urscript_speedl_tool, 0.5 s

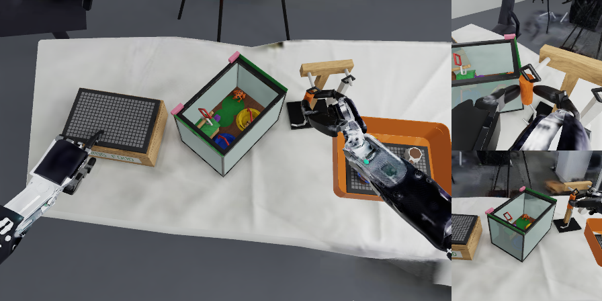R 167 607 353, -57 40 72, 79 1 62, 15, tips 20 5 147, 12 46 144, 0 30 93, -13 21 91, -33 33 92. L -285 698 286, 49 64 59, 40 -77 50, 71, tips 19 -11 149, 29 78 138, 28 31 78, 40 30 74, 52 31 72. Camera 770, 0 93 37, 100 0 0

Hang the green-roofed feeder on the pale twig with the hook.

speedl(in_tool([0.006, 0.014, 0.023, 0.00, 0.00, 0.00]), a=5) # right
rq_move(255) # right
set_thumb([0.000, 0.000, 0.000]) # right
set_index([0.000, 0.000, 0.000]) # right
set_middle([0.000, 0.000, 0.000]) # right
set_ring([0.000, 0.000, 0.000]) # right
set_little([0.000, 0.000, 0.000]) # right
speedl(in_tool([0.000, 0.000, 0.000, 0.00, 0.00, 0.00]), a=5) # left
rq_move(49) # left
set_thumb([0.000, 0.000, 0.000]) # left
set_index([0.000, 0.000, 0.000]) # left
set_middle([0.000, 0.000, 0.000]) # left
set_ring([0.000, 0.000, 0.000]) # left
set_little([0.000, 0.000, 0.000]) # left
